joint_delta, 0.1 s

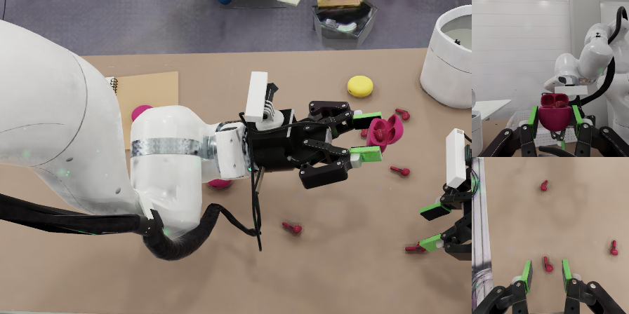R joints 60 -35 -42 -168 26 158 -83, 346 -193 67, 10 59 -80, 99 -17 0, 47. L joints -47 18 18 -129 -121 82 149, 402 -102 207, -13 -94 30, -99 14 0, 49. Camera -12 18 694, 61 10 -78, 7 -99 -8

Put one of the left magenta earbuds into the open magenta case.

R596540380518526503380481 L500500500500500500500460
